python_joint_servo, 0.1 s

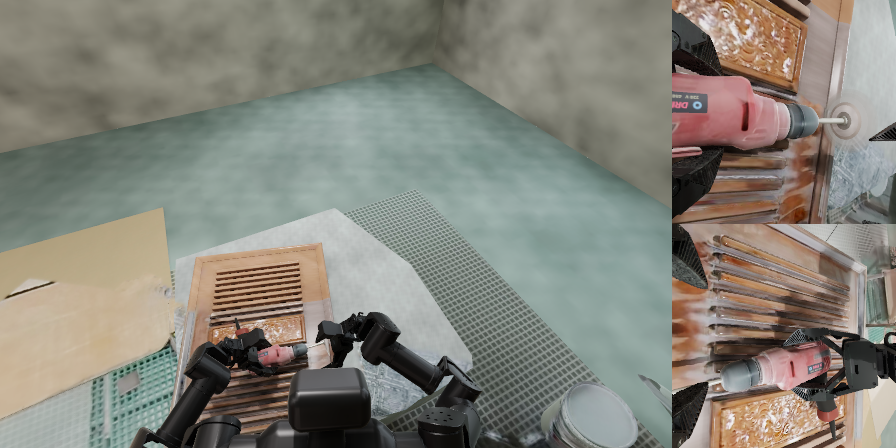R joints -36 -30 53 -113 3 46 67, 361 48 212, -12 63 -77, 98 19 0, 94. L joints 2 46 -12 -114 -1 35 -61, 391 205 141, 20 -58 -78, -95 -33 0, 75. Camera -106 -18 1414, 68 -1 -73, -2 -100 0
right.servo_j([-0.631, -0.522, 0.919, -1.972, 0.044, 0.797, 1.168])
right.gripper.move(0.094)
left.servo_j([0.033, 0.803, -0.207, -1.982, -0.024, 0.604, -1.062])
left.gripper.move(0.075)

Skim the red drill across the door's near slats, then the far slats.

left.servo_j([0.018, 0.763, -0.312, -2.080, -0.077, 0.675, -1.047])
left.gripper.move(0.033)
